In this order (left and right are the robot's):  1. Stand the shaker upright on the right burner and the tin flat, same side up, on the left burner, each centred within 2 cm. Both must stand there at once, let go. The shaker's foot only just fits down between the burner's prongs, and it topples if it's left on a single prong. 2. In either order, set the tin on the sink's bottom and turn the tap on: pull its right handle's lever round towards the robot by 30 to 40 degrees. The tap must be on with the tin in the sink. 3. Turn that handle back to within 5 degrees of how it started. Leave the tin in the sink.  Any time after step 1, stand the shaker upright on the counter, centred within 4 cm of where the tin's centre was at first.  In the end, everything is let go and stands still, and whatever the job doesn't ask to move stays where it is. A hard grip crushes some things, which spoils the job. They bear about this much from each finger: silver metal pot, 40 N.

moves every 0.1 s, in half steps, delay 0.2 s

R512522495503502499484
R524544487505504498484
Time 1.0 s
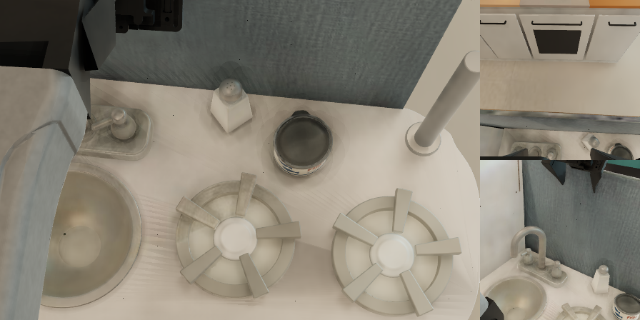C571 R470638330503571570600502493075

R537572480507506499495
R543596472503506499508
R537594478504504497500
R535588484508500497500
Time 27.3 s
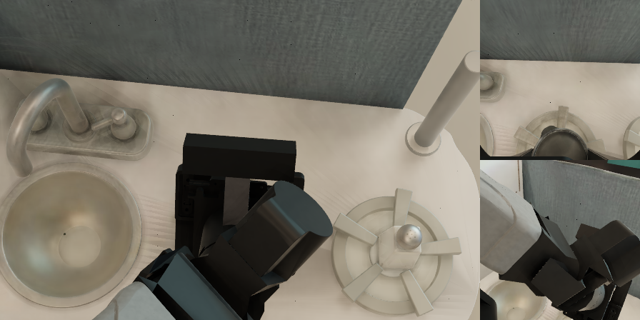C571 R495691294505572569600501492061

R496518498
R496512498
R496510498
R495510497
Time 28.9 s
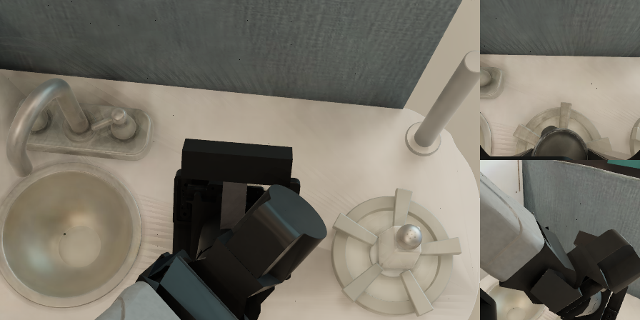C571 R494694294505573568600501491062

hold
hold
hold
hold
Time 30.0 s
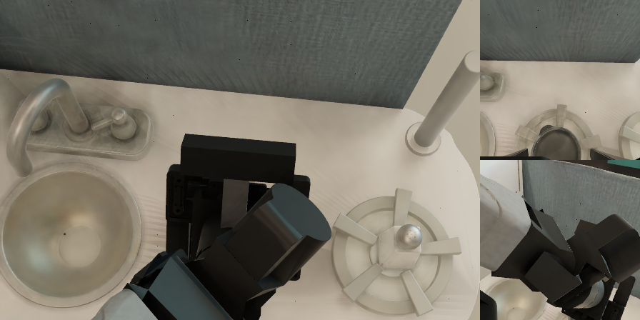C571 R497686293509572569599499489074

R544504466504482511500
R524504483505482507500
R538492492511482501500
R557480497516482495500
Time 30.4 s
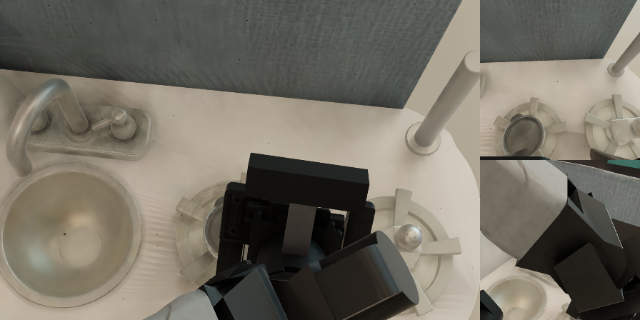C571 R508683285509573568599502484074

R579484490518486495500
R560486492514488494500
R555488496514486494500
R555488498515486496500
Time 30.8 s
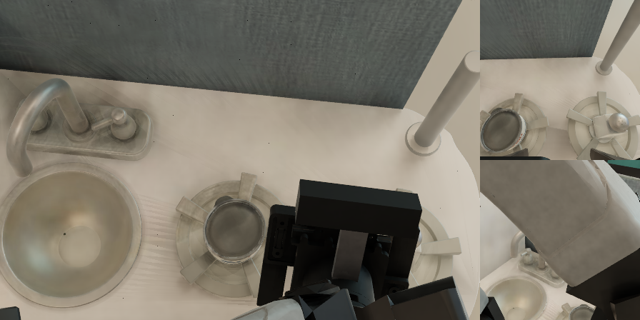C571 R518683282507570571599503487074

R563492495514490498500
R561496494513492497500
R547500501511492496500
R535502506510492498500
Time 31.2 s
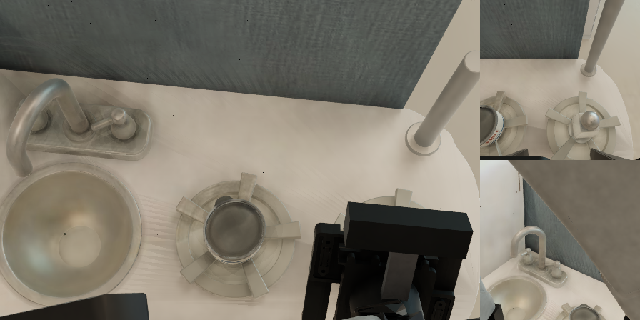C571 R527684280506567574599501490074

R529500505510494498500
R527496504510496498500
R529494505508496497500
R529496505508496497500
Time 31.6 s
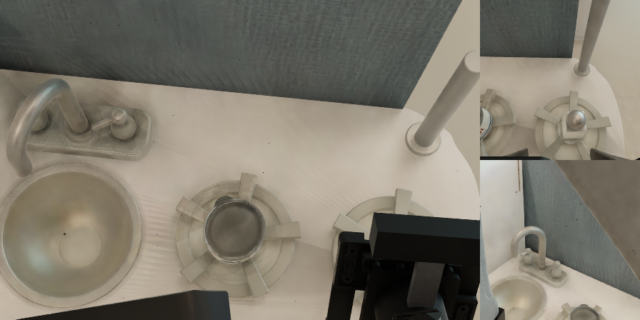C571 R532686280504566575600502492074

R528498507506498496500
R526498506506498496500
R530498506507498495500
R530496506507498495500
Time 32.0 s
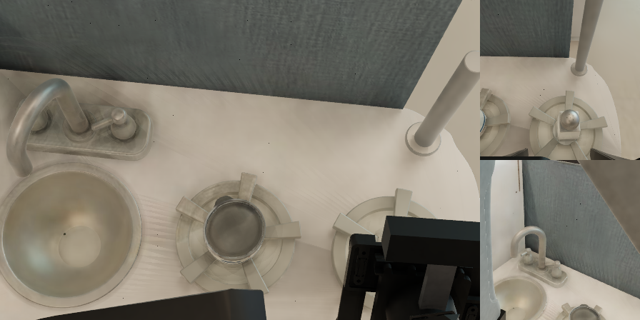C571 R534688280504566575600503493074

R528494507507498495500
R524490505508498493500
R521488506508498493500
R521488506507498495500
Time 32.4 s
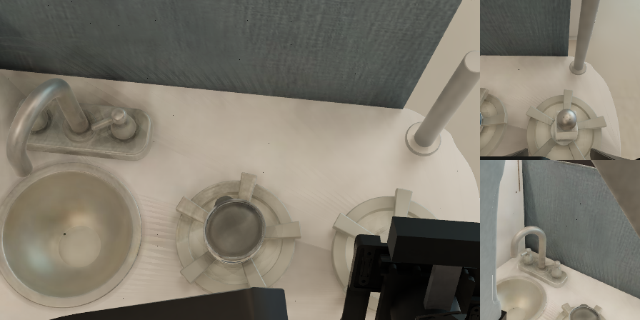C571 R535689280503566575600504493074

R520488505507498495500
R516490504505498494500
R508494502
hold
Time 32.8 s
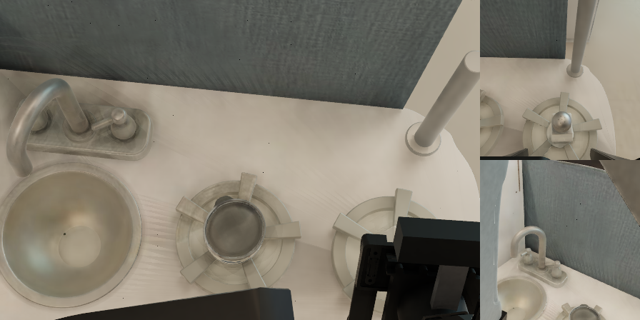C571 R537688281504564576600502493074

hold
hold
hold
R502512514499500502494
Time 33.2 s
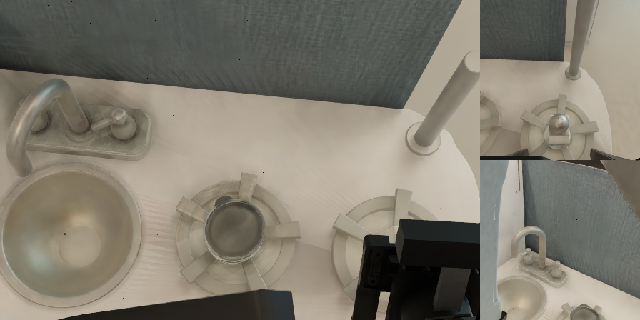C571 R537687281504563577600501494074

R505520527499498502494
R504522529499498502488
R500522531499498502488
R500518527499500502488
R499520524
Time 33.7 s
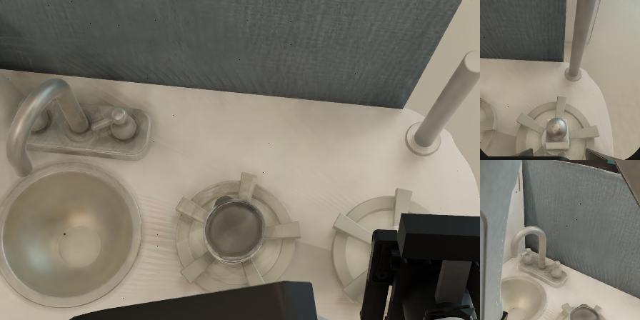C571 R538690283503563578600500495055

R495520520
R491518513
R489518513
R487522513496500504500
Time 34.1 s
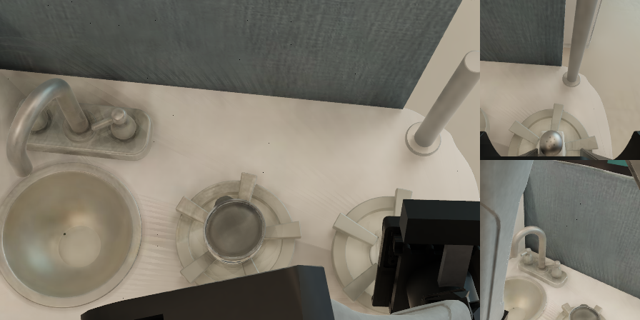C571 R540691287504562578600499496050

R484526514496500504500
R483526512495500506500
R484522505495502506500
R482520500495502506500
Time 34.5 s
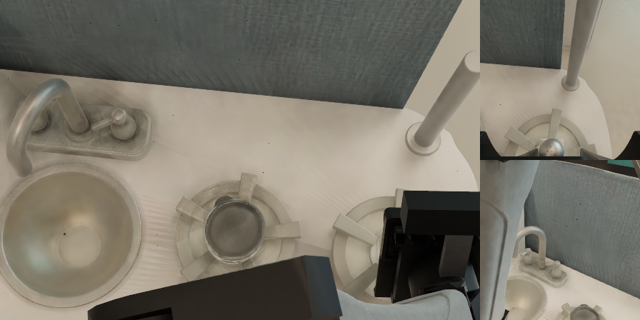C571 R541692290504561579600498497050

R483518498495502506500
R481518497495502506500
R481518497495502506500
R481518497495502506500
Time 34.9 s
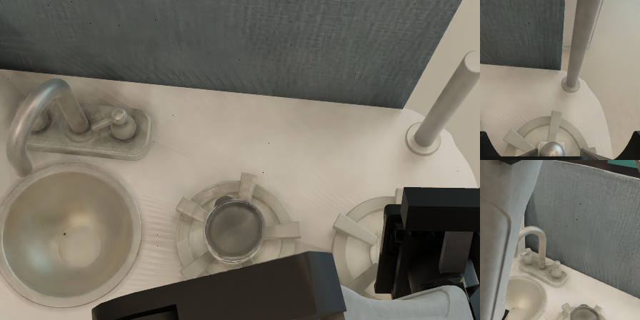C571 R541692290503561579600498497050

R482518496495502506500
R485516495495502506500
R491510496
R496504498
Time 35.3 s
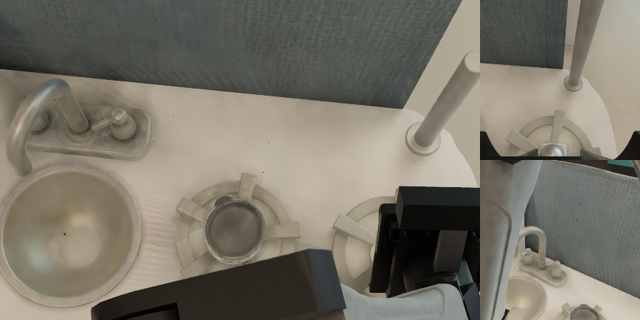C571 R539694290503562578600500497050

hold
hold
hold
hold
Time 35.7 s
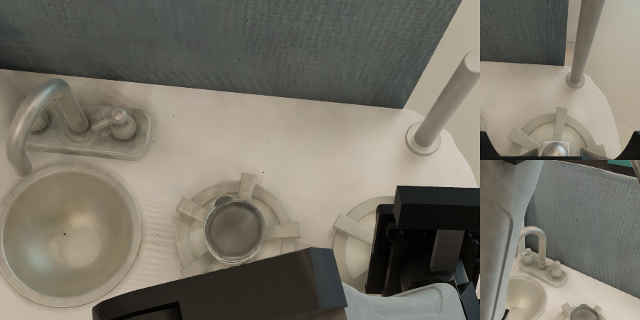C571 R539695290503563577600501496050

R500500500500500500460
R498500499500500500460
R498500499500500500464
R505500498499500497473
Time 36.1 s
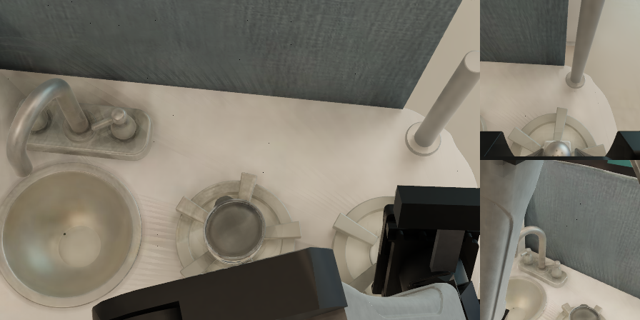C571 R538695290502563578600502496033

R505500498500498496473
R505500498500500496473
R505478498499500497490
R505458498
R494436513498508499490
R484414528499518497490
R466422550503530499490
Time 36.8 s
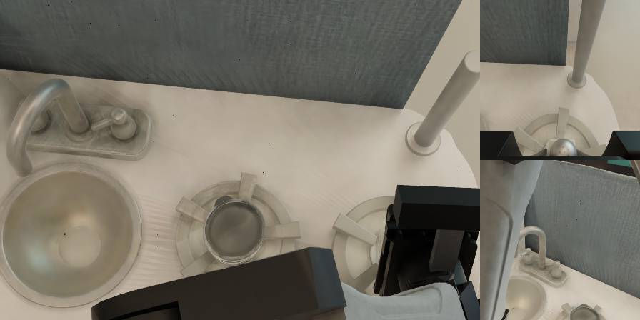C571 R538694290502564577600502495028

R449448566506542501490
R462478550504538504490
R473486549504546504490
R487476554507554499490
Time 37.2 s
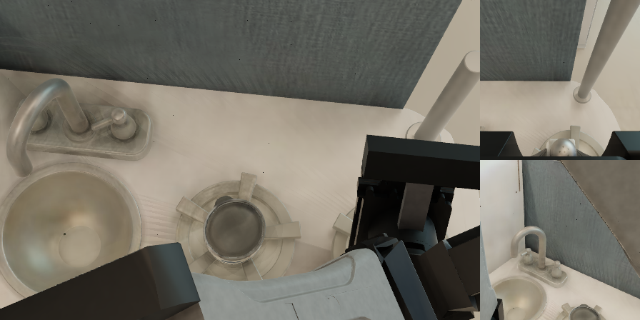C571 R530686297510565575599500487028

R495470547510548494490
R487466558512548495490
R489468559512554495490
R497472543510546494490
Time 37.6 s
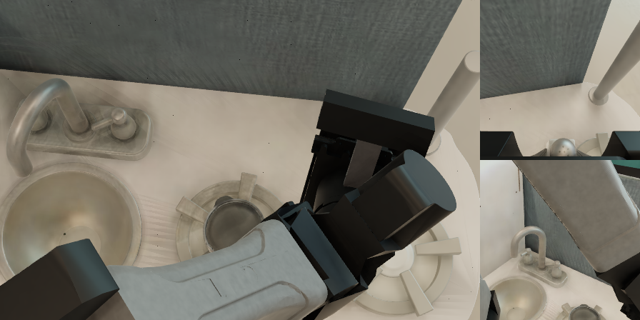C571 R522688305520567571595502470028

R489474546511544496490
R489476544511548496490
R489492544511548496490
R486508542510540498490
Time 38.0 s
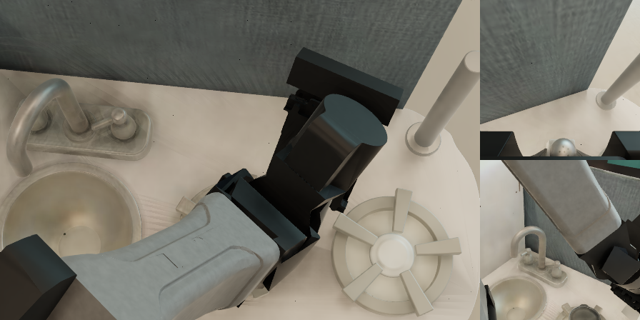C571 R517688313534567566589500454028

R499518524509534500490
R509526509506526501490
R513520506507518499490
R510514512507512499490
